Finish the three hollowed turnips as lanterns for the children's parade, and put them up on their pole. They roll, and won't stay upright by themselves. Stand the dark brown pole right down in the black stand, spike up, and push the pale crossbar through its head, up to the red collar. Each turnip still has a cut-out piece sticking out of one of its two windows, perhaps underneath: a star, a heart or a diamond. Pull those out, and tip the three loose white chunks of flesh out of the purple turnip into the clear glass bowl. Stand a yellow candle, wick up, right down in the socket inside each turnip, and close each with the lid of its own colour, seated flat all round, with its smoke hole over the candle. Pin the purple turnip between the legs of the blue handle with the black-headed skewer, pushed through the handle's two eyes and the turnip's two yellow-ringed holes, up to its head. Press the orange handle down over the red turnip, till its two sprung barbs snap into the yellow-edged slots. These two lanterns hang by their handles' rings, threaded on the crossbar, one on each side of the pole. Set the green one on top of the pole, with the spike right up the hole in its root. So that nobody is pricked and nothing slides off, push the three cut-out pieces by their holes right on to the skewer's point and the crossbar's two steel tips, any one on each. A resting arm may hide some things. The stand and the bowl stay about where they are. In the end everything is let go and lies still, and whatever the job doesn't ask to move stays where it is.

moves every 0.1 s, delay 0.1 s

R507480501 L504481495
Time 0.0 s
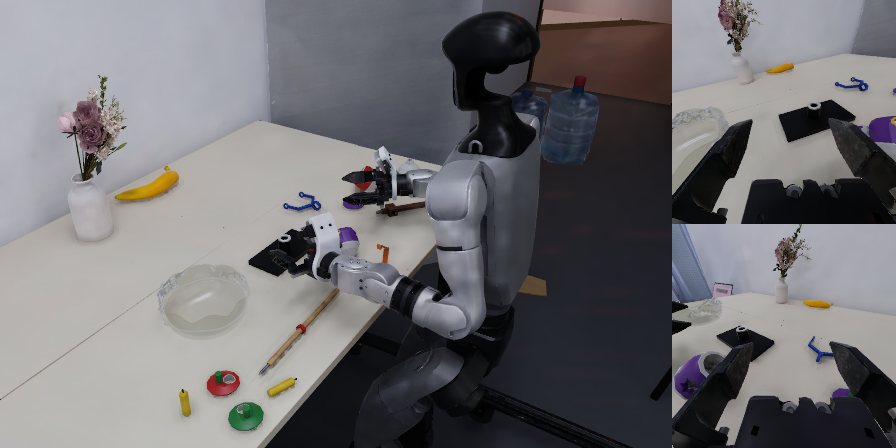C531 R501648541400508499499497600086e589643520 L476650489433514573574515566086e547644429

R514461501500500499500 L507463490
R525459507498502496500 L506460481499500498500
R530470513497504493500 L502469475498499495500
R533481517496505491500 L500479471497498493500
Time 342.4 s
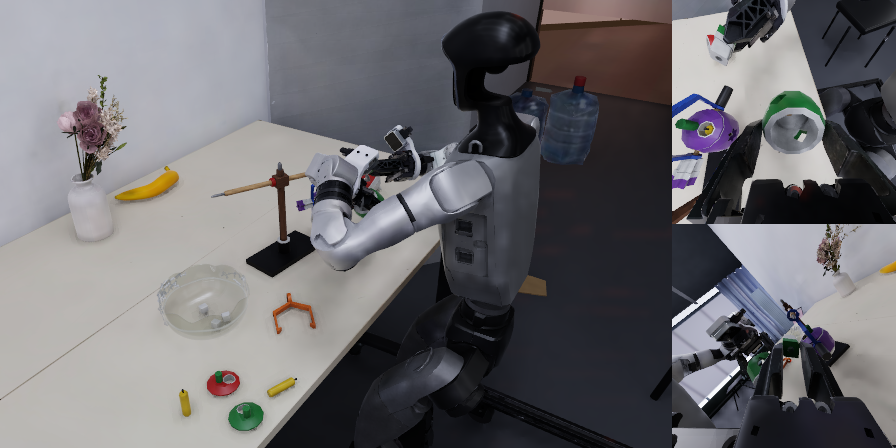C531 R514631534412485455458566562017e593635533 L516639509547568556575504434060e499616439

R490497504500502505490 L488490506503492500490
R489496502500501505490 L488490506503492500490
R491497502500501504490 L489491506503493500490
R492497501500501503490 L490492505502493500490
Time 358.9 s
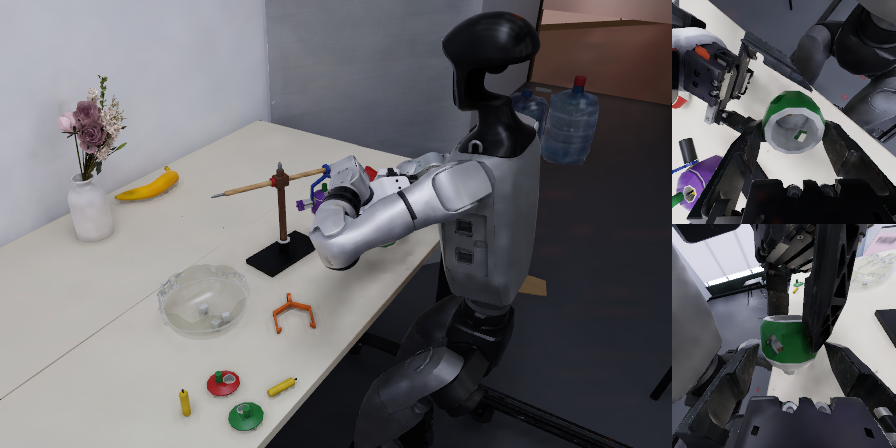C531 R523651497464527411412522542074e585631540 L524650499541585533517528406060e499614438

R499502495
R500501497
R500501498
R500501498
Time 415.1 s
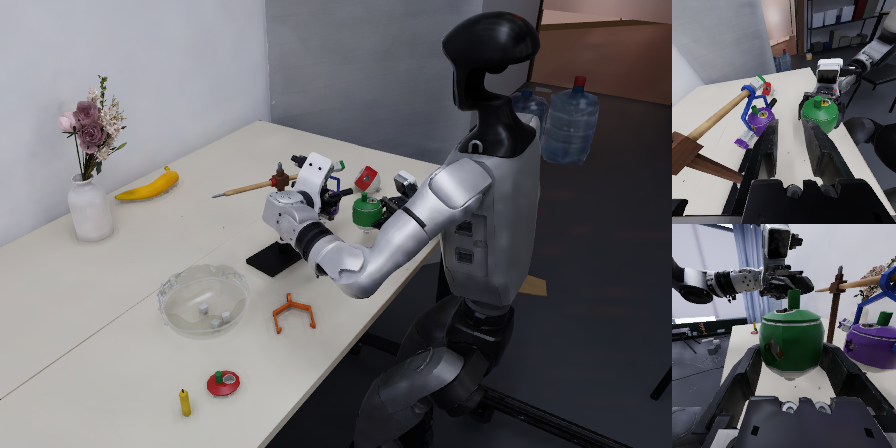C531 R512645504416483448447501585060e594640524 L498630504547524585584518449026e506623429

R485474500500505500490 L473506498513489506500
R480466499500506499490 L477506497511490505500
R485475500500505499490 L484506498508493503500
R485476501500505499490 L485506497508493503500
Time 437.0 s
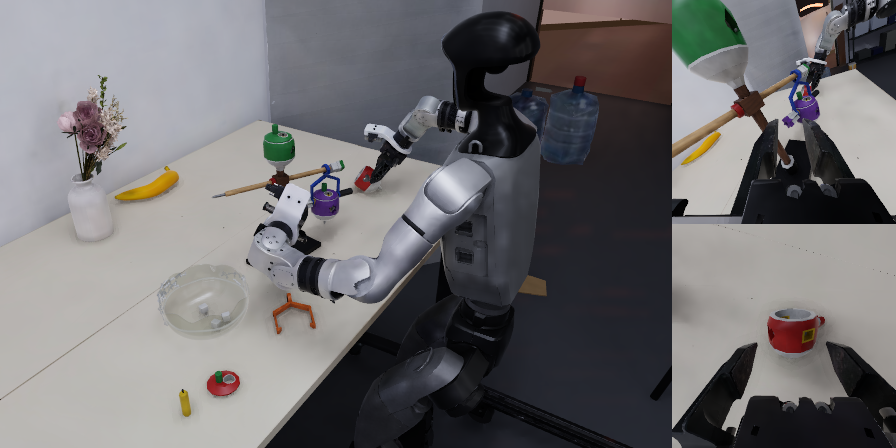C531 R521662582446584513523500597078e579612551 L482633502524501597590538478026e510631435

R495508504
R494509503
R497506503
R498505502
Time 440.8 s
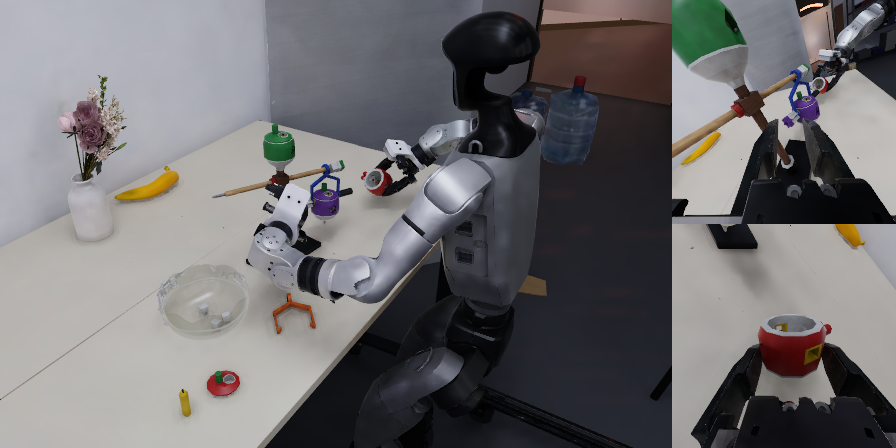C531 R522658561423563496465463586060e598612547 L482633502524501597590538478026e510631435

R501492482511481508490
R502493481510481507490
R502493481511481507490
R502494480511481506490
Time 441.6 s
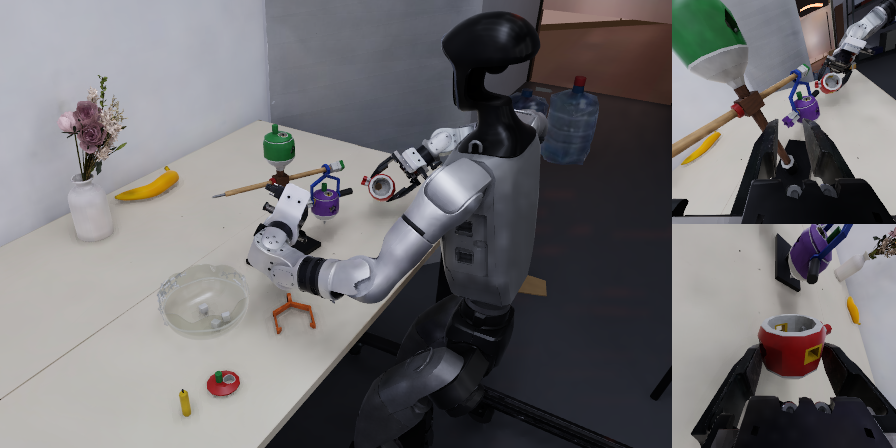C531 R523654547421554473440437549060e599612547 L482633502524501597590538478026e510631435

R500493478512482507490
R500493476512482506490
R500492477513482506490
R501493477513483506490
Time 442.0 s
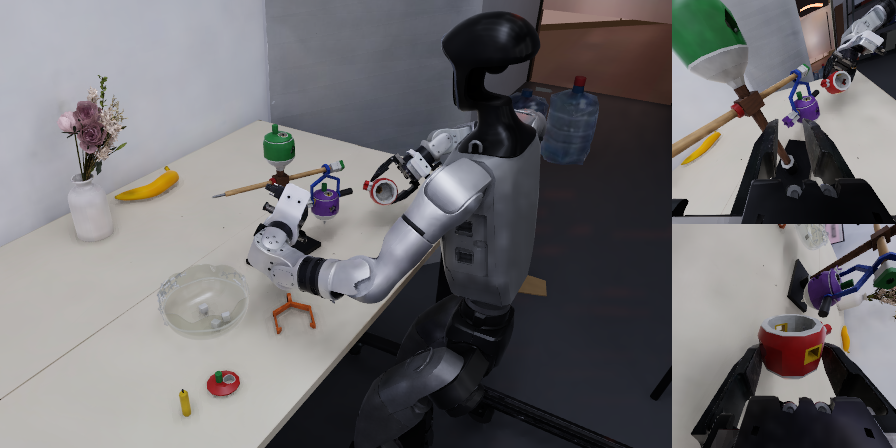C531 R523652540424553464437427525060e599612547 L482633502524501597590538478026e510631435

R501492477514483506490 L514501501496506500500
R500491477514484506490 L527503502492512500500
R499490477515484506490 L538505503488516499505
R499491477515484506490 L540506503488517499505
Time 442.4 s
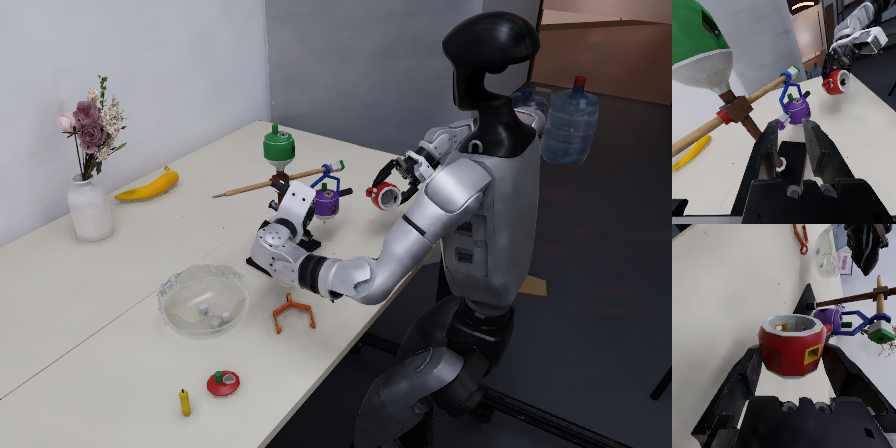C531 R523650531429556457439421499060e598611547 L487634503531506595588536469027e510630433

R499491478516485505490 L541507502487518499506
R500492478516486505490 L541506502488518499500
R500494485510491503490e500503499 L526504501492512499500
R500494487509493503490e500504499 L523503501493510499500
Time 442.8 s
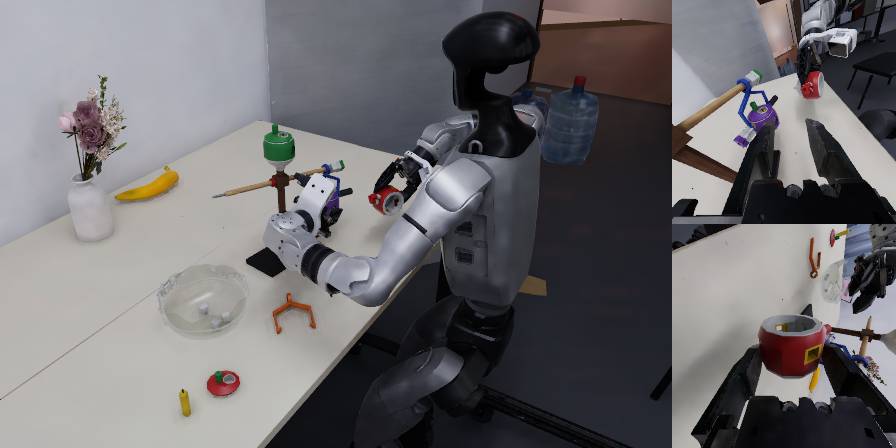C531 R523648523434560455446420473060e597610548 L500636503550518585580529447033e509628431

R499494488509493503490 L522503501493510499500
R500494486510492503490 L524503501492511500500
R499496491506495502490 L515502501495507500500
R501498491505496501490 L512502500496505500500
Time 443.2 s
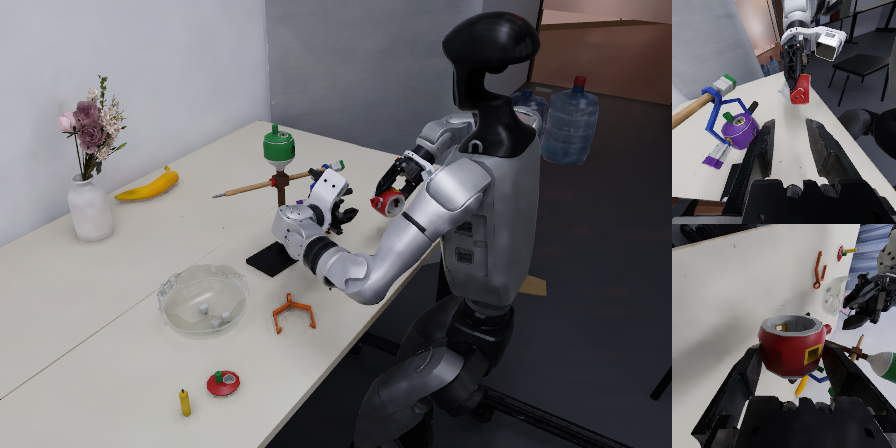C531 R523646519436563456452423458060e596611548 L508637504560524577573524436033e508628431

R501498492504497501490 L511502501496505500500
R500497491504497502490 L512501501496505500500
R500497492503497501490 L510501501496504500500
R500498493503497501490 L509501500497504500500
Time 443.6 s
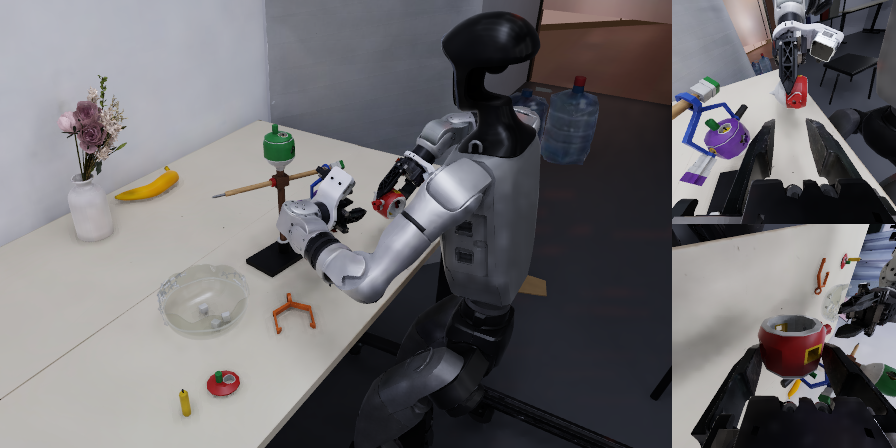C531 R523646517438565457456425451060e595611548 L512637504564527572569520431033e508627432

R500498493503498501490 L508501500497504501500
R500499493503498501490 L508501500497504501500
R500498494 L507501500498504501500
R500499496 L504501500e496495500
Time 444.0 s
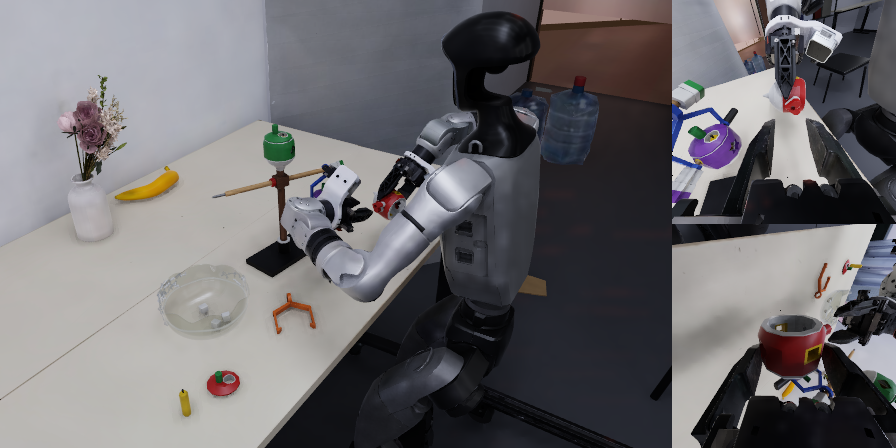C531 R523645515438567458458427446060e595611549 L515638504568529568566518427033e507627432

R501500498 Le497495499
hold
L499498501
L498498501
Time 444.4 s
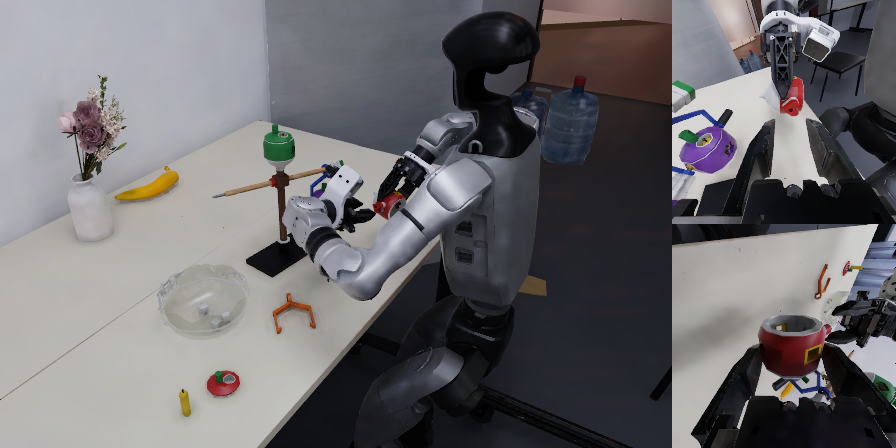C531 R523645515438567458459428445060e594611549 L516638504569530566564517425033e506626432

L498499501
hold
hold
hold
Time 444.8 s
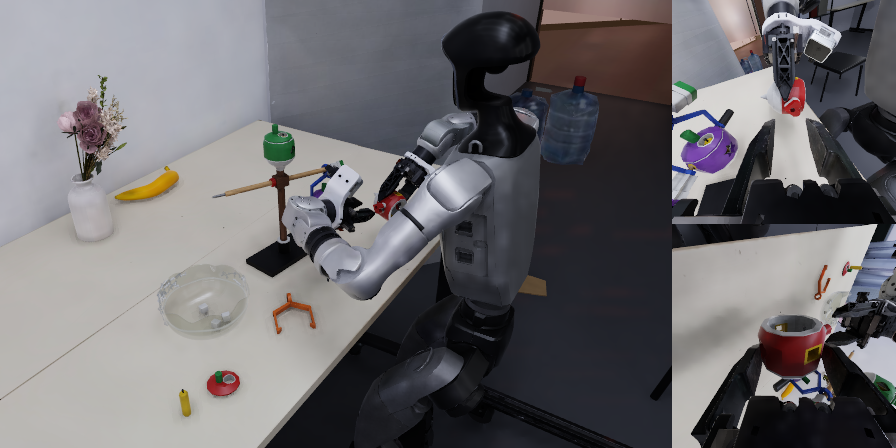C531 R524645515438567458458427445060e595612549 L516638504569530566564518425033e506625432

hold
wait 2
L505501504499500498500
L509502507
L511503508498501497500
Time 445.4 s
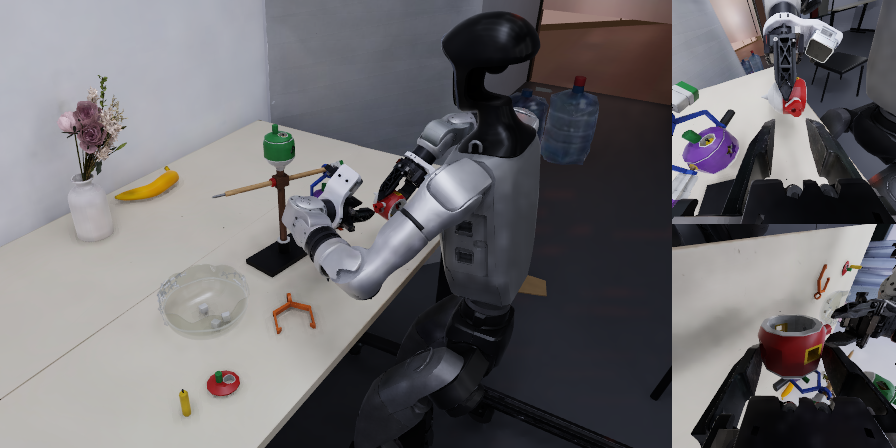C531 R524645515438567458458427446060e595612549 L516638505569529567565517426033e506626433

L510503506
L509503505
L508504504
L508504505
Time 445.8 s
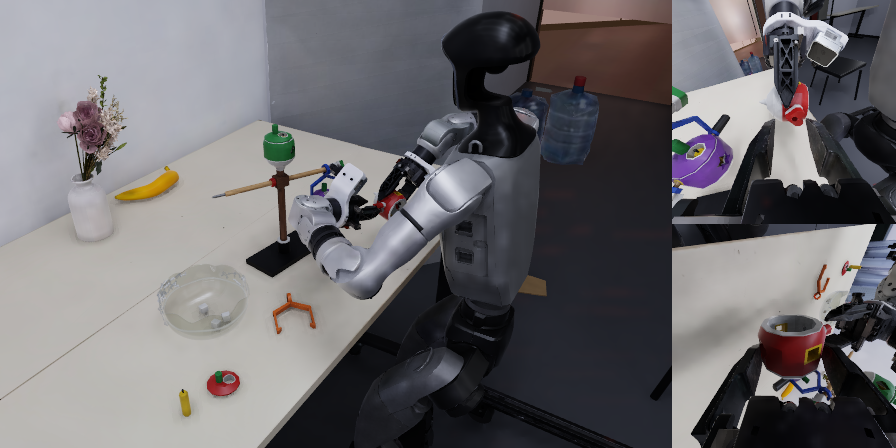C531 R524645515438566458458427446060e595612549 L519638507570528566565515425033e506627434

L508504505
L507504504
L505503502
L503502501
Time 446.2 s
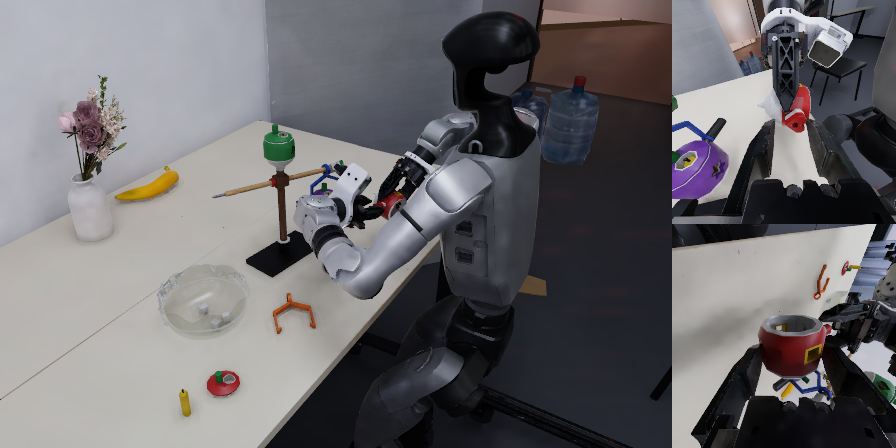C531 R524645515438566458458427446060e595612549 L521639509570528566565515425034e507627435

L502501500
L502501500
L502501500
L502501500
L502501500
L502501499
L502501499
hold
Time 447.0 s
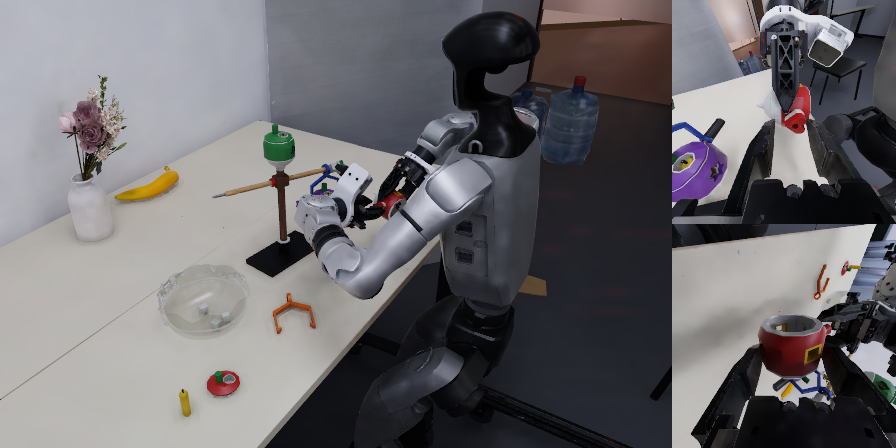C531 R524645515438566458458427446060e595612549 L522639509570529566564515425034e507628435

hold
L500501500499500499474
L500501500499500499474
L500501500499500500486
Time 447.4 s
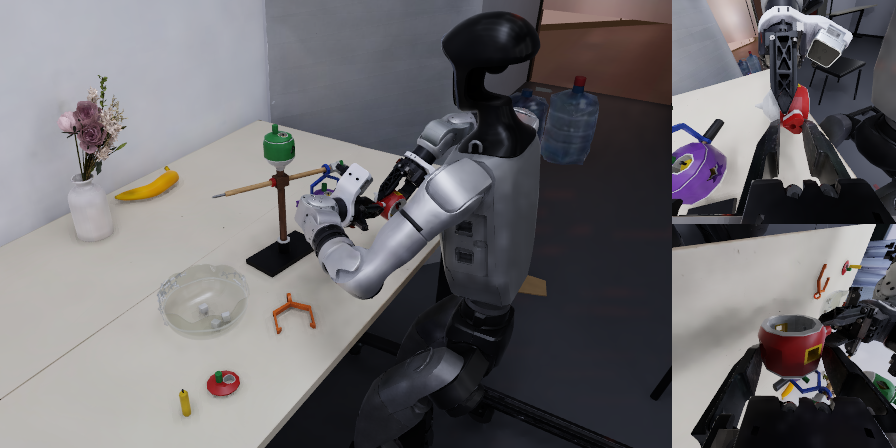C531 R524645515438566458458427446060e595612549 L522640509570529565564515425021e507628435

L500500500500500500488
L500500500500500500488
L500500500500500500488
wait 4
L499500499502500497490
R501500501 L498500499505501494490
R502501501 L498499498499499500490
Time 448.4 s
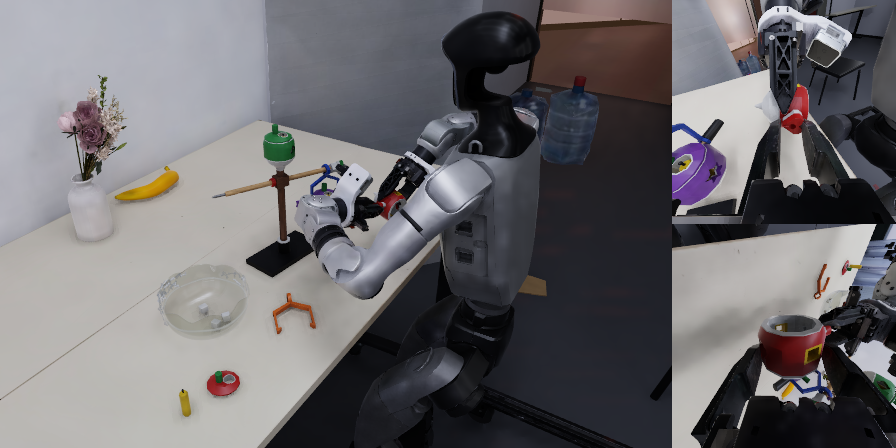C531 R524645515438567458458427446060e595612549 L522640509571527565564515424021e507627435

R502500502 L497498498492497508490
R502501503 L497499497495494506490
R504504504 L497502497503492499490
R504504505 L495501498502501496490
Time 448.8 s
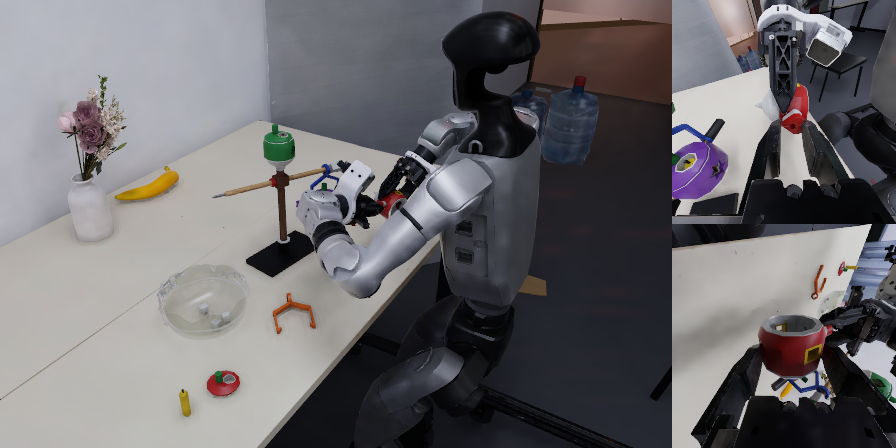C531 R524644514438565457459426447060e595611548 L522639508568531566565515426020e506626435

R503503506 L492500499497511498490
R503503507503500499490 L490500497496508499490
R504505506503500498490 L490501494498499499490
R505506506503499498490 L490501492500494500490
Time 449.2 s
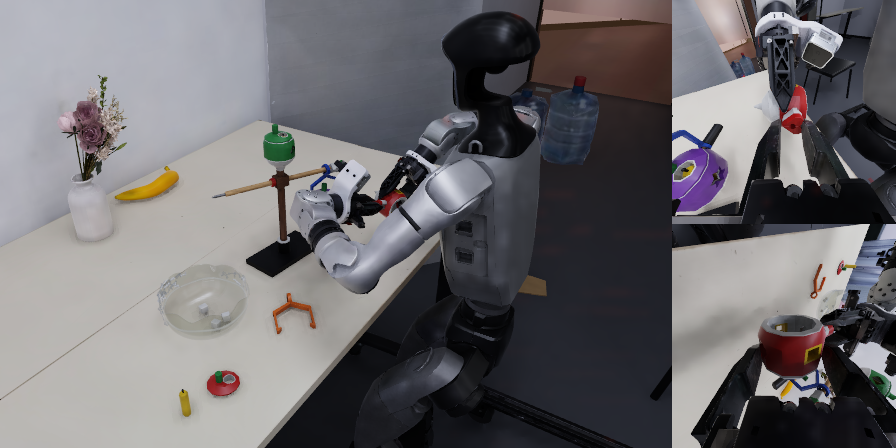C531 R524644515437564456460425448060e596611548 L521638508574529561559514421020e505627437

R506507507503500498490 L487501491500493501490
R505507508504501497490 L487502493499494501490
R505508509505501496490 L488504494497495501490
R506509510506501495490 L488505495496495501490
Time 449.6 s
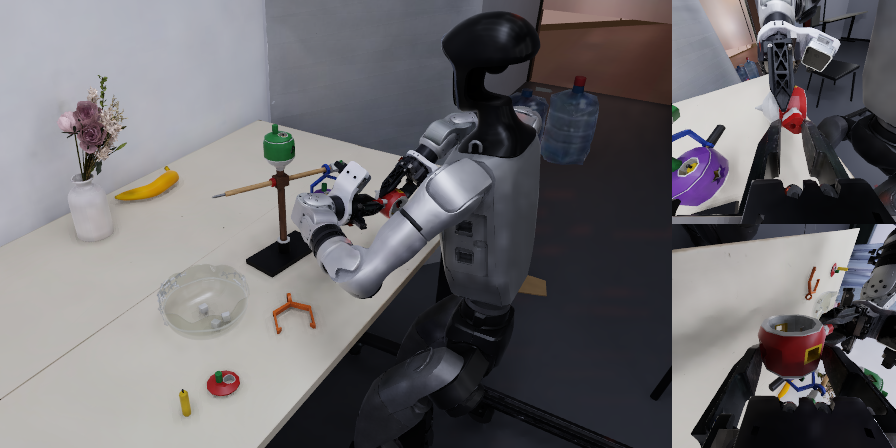C531 R524643514436561454463422449060e596611548 L522637507573526563561516423020e506627435

R506510510505501495490 L488505495496496501490
R506510510505501495490 L488506495496496501490
R506510510505501495490 L488506495496496501490
R506510510506501495490 L488506495496496502490
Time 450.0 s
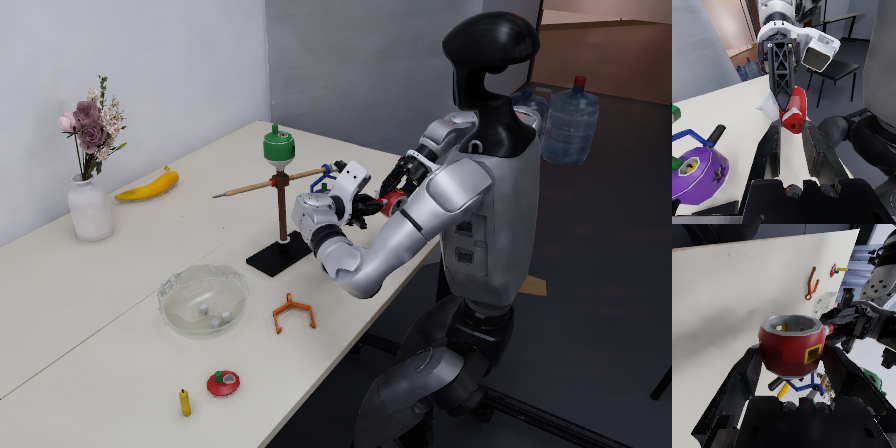C531 R524643514436561453463422449060e596611548 L522637507573526564562516423020e506627435

R506510510506501495490 L488506495496496502490
R507510510506501495490 L491507498498496499490
R507510511505502495490 L493508500500497497490
R507510511505502495490 L495509502502497495490
R506509510505501496490 L497509503502498495490
R505508508504501496490 L496507501497497501490
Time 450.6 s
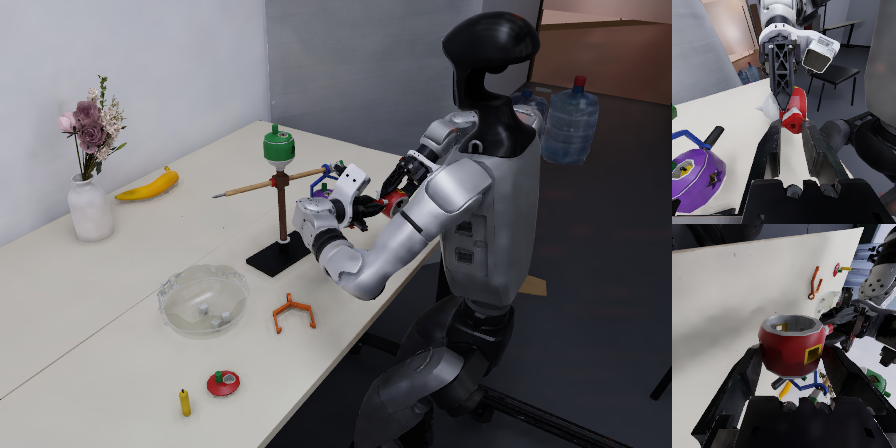C531 R525644515437563455461424448060e597610548 L522638508574520564563516424020e507628436

R504507507504501497490 L495504499492496507490
R503506505503500497490 L494503497487496512490
R503505505503500498490 L495502498487496513490
R501502503 L500501498495496506490
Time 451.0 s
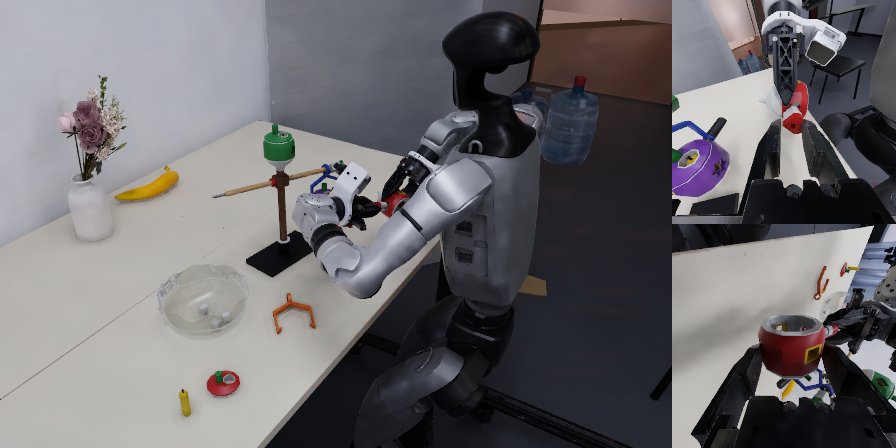C531 R526645516438565457460426446060e597610548 L520639508569532565564515425020e506627434

R501502503 L501501498502494499490
R501502503 L499501498507493496490
R500502503 L498498499509493496490
R500502503 L498496500505501497490
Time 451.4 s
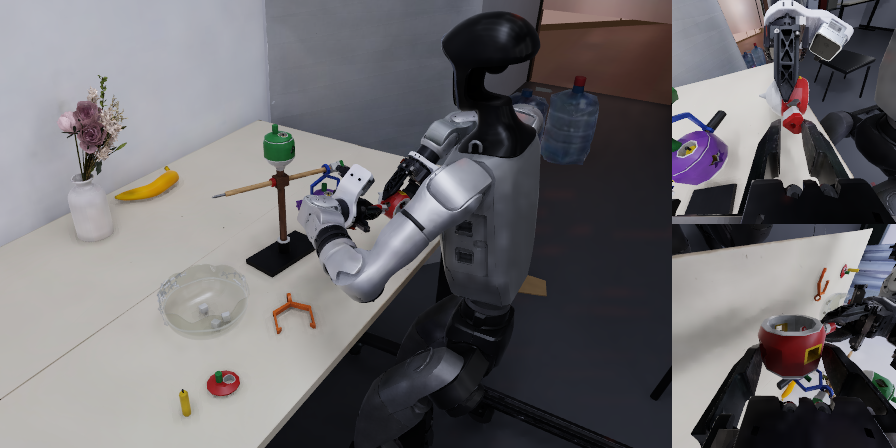C531 R526645516439566456460426446060e597610548 L521640507564532570569515429020e507626432

R500502503 L497496500500510498490
R500502503 L496497500497515498490
R500502503 L496501498495515497490
R500502503 L496501495497507498490
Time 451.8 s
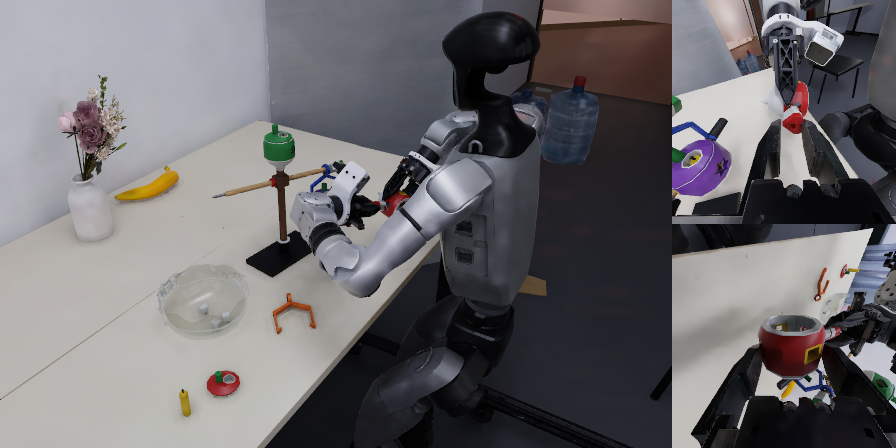C531 R526645516438566456460426446060e597610548 L520638508572530562561514422020e506626435

R500501503 L494500494499499499490
R500501502 L496499494501496499490
R500501502 L496496496502495500490
L496496495503494500490
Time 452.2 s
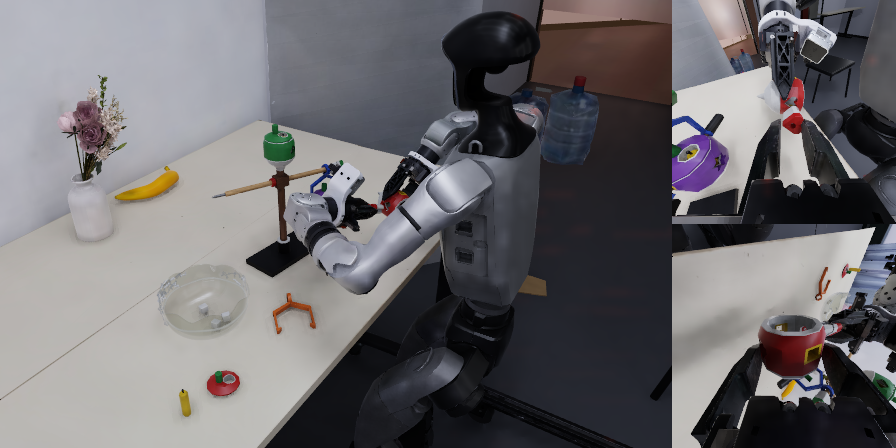C531 R526646516438566457460427445060e597609548 L519639506573530561560512421020e505626436

L496496496503495500490
L498496498502497500490
L499496500e498496497
L499498499
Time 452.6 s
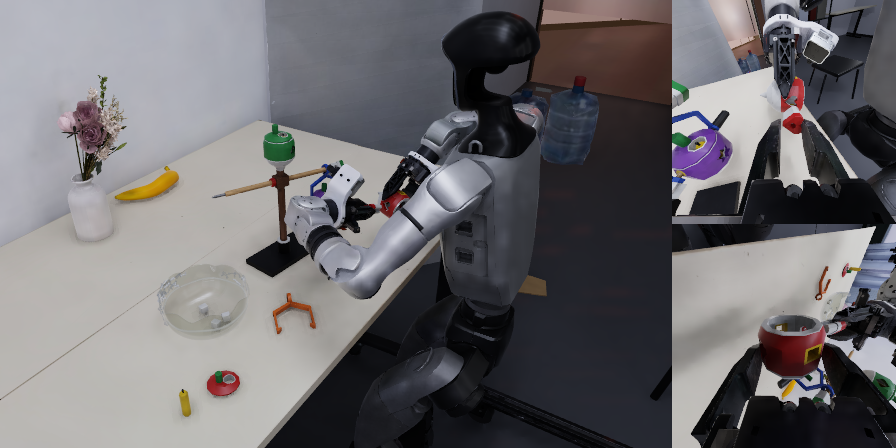C531 R526646516438566457459427445060e597609548 L517638505570530565564514425020e506626433

hold
hold
hold
hold
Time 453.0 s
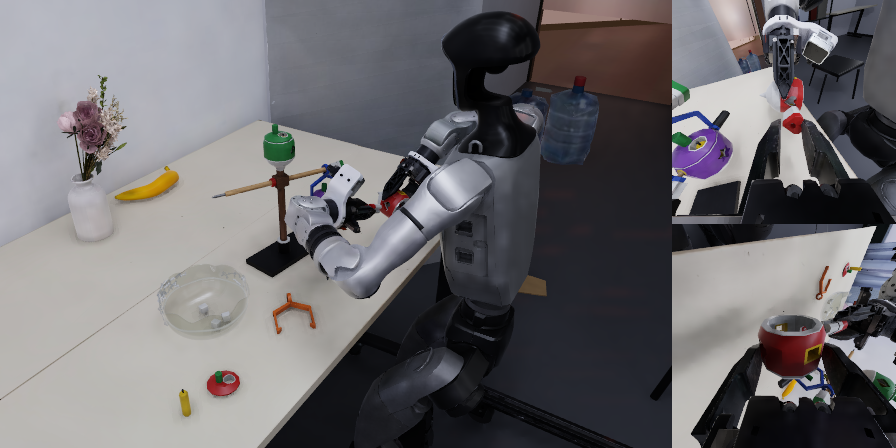C531 R526646517438566457459427445060e597609548 L518638505570529565564514425020e506625433

hold
hold
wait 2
L496505496494503504490
L493509492488505508490
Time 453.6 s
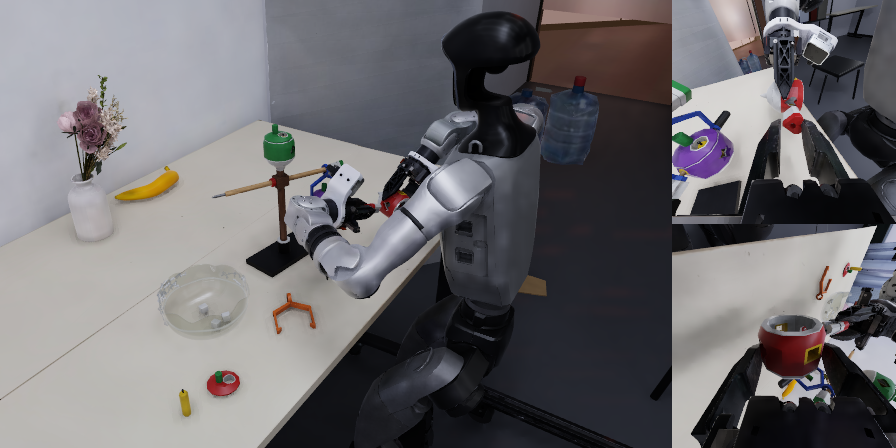C531 R526646517438566457459427445060e597609548 L517638505570530565564514425020e505624433

L490515488482506512490
L490517486481505512490
L490518485481504513490
L490517485481504513490
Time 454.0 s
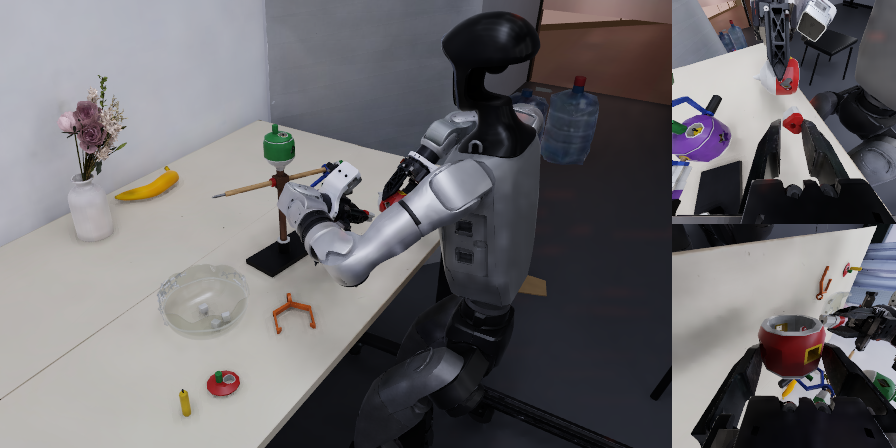C531 R526646517438566457459427445060e597609548 L514641501568550553558508419020e502619434

L490517485482504514490
L489516485482503515490
L488517484483501516490e493480501
L488517485483501516490e494480501
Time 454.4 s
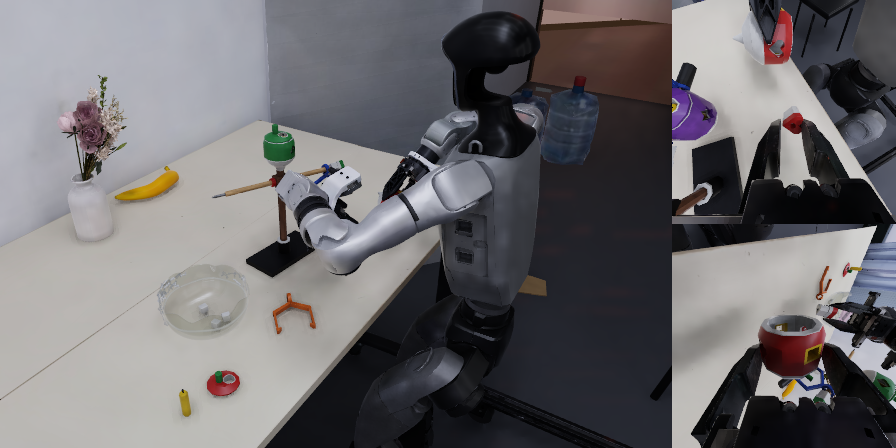C531 R526646517438566457459427445060e597609548 L510646497560571538553501415020e499614435

L488518484484500516490
L489518485485499516490
L486517484486498518490
L485516485486498519490
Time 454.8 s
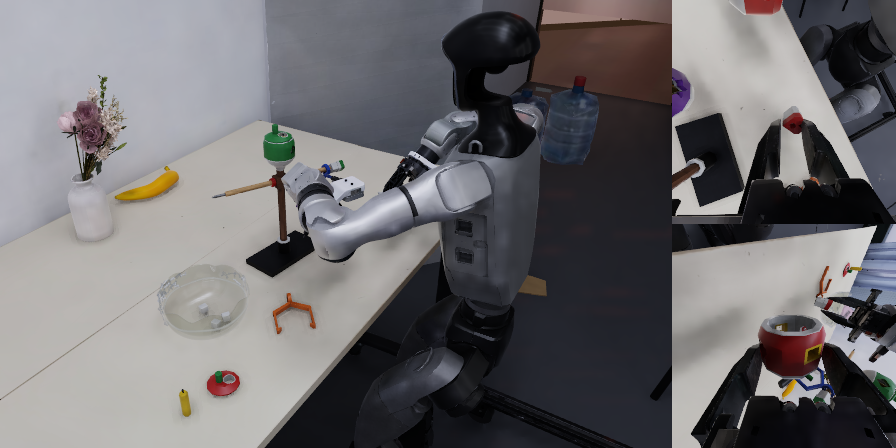C531 R526646517438566457459427445060e597609548 L506652491545586523553495415020e498608436

L484516484487497520490
L484516484488496521490
L483516484490495521490e498491502
L484514486491496520490e498492503
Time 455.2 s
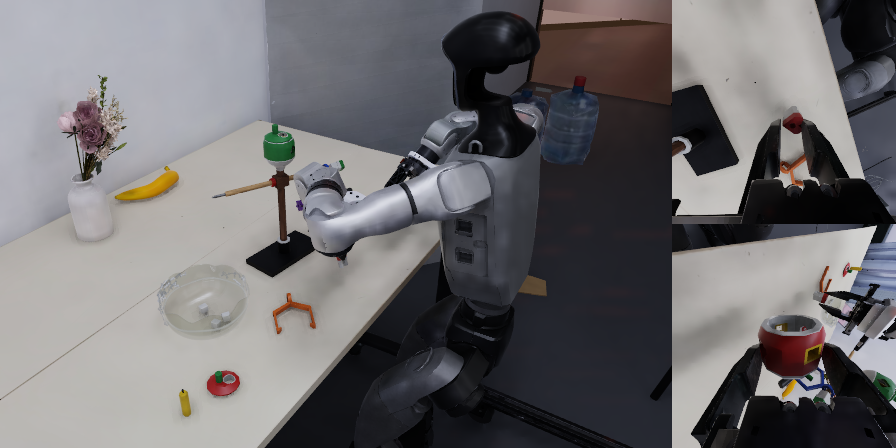C531 R526646517438566457459427445060e597609548 L502657486524597510557495418020e497606436

L488511489494497514490
L493512494496498508490
L495511499499499504490
L496512499499499503490
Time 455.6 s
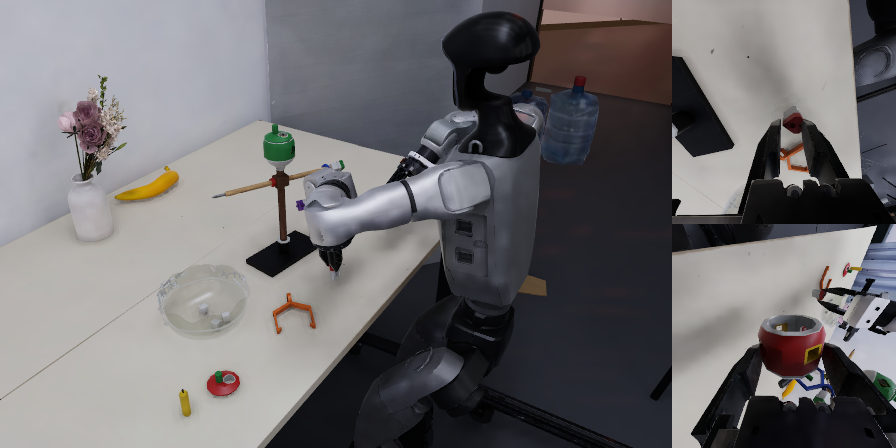C531 R526646517438566457459427445060e597609548 L499661483510599504559497419020e497604437

L496511499500499503490
L496510500
L496509500
L496509500499499502490
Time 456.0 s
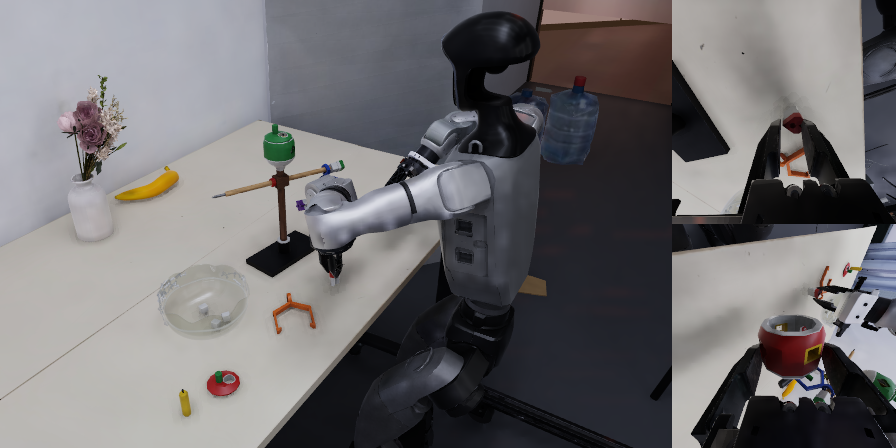C531 R526646517438566457459427445060e597609548 L499665482509600504560498420020e497606437

L496508500
L496505500
L496503500
L498501500
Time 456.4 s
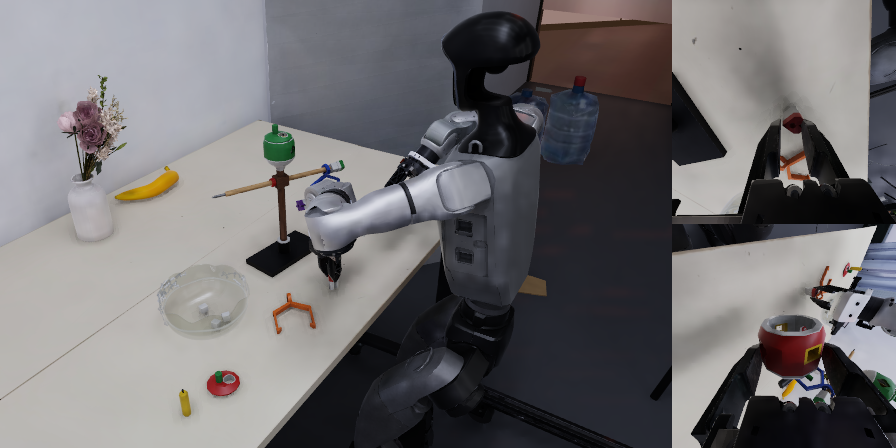C531 R526646517438566457459427445060e597609548 L498667482508600503560497420020e497607438

L498501500
L498501500
L498501500
L498501500
L498501500
L498501500
L498501500
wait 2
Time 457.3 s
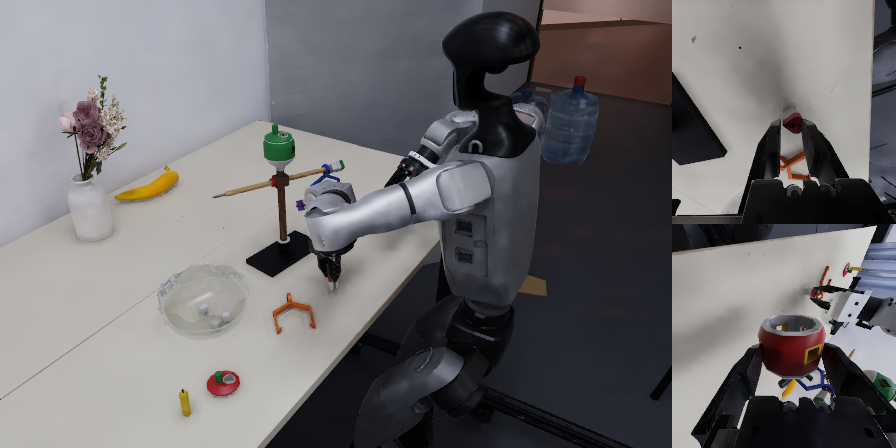C531 R526646517438566457459427445060e597609548 L498667482508600503560498420020e497607438

L499502500
L500504501
L499505501
L499506500
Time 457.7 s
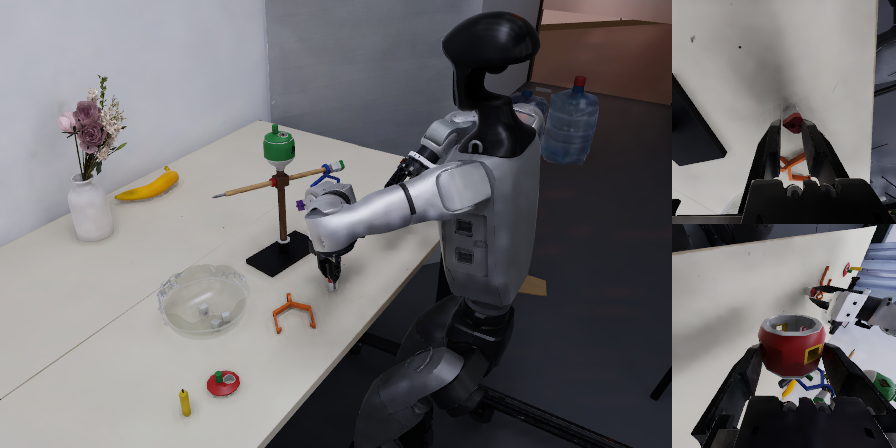C531 R526646517438566457459427445060e597609548 L498668482507600503560498420020e497608438

L499504499
L500502500
L500500500
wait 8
L500500500500500500517
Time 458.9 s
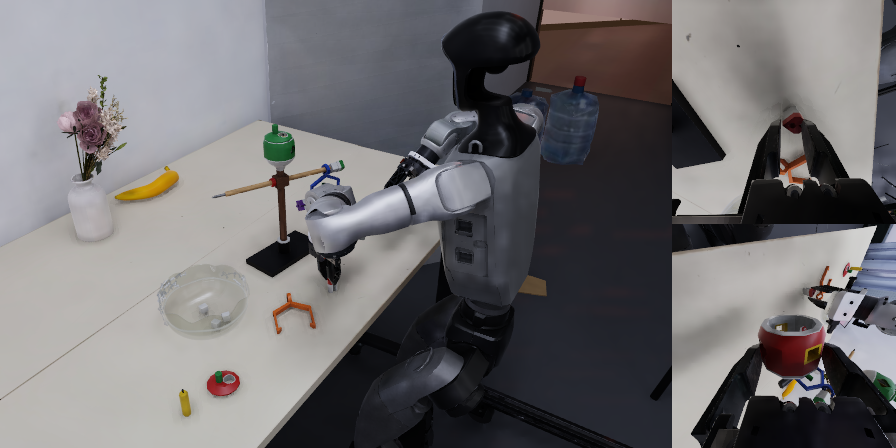C531 R526646517438566457459427445060e597609548 L498668482507600503560498420020e497608438

L500500500500500500517
L500500500500500500512
hold
hold
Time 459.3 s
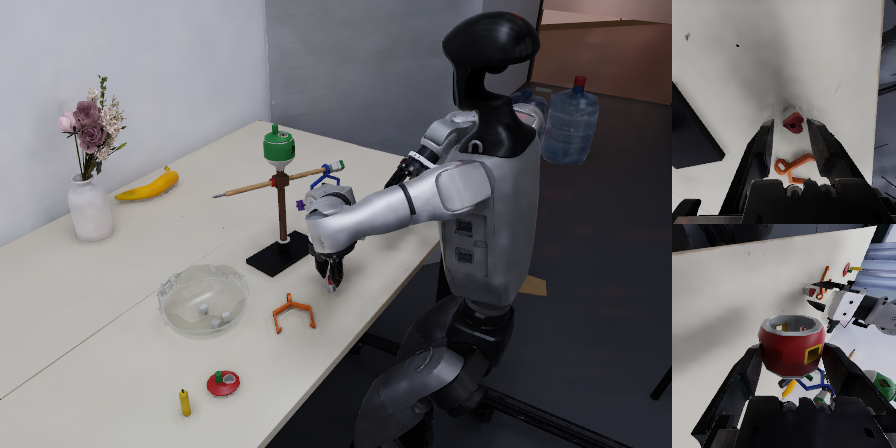C531 R526646517438566457459427445060e597609548 L498669482507600503560498420036e497608438

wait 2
L500484500
L499469500
L499467502504496499500
L499475504507493497500
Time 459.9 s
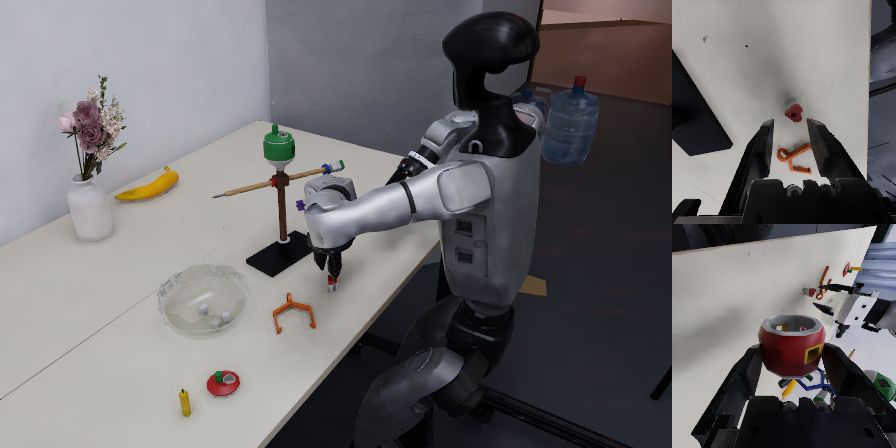C531 R526646517438566457459427445060e597609548 L497662482506600504561500420036e497606437

L496485507511488496500
L493491510513485496500
L490492511515483497500
L486491511515482498500
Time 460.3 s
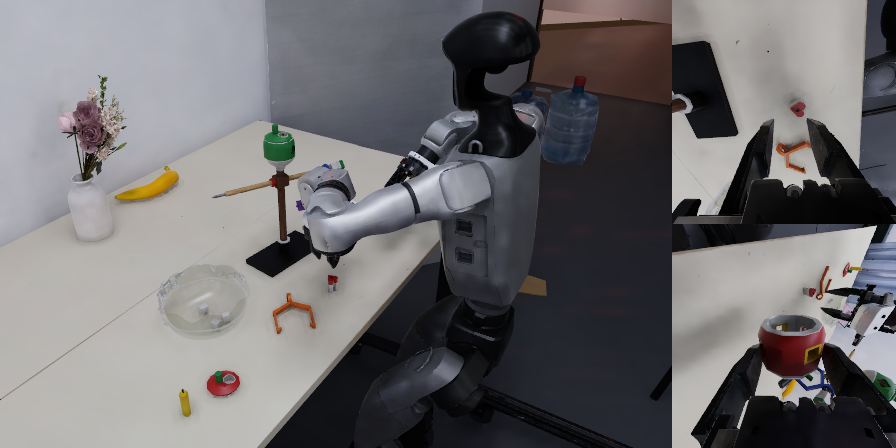C531 R526646517438566457459427445060e597609548 L496658484508598517571506430036e498605433

L483489509515481498500
L482488508515481498500
L480486505514480499500
L479485504514480499500
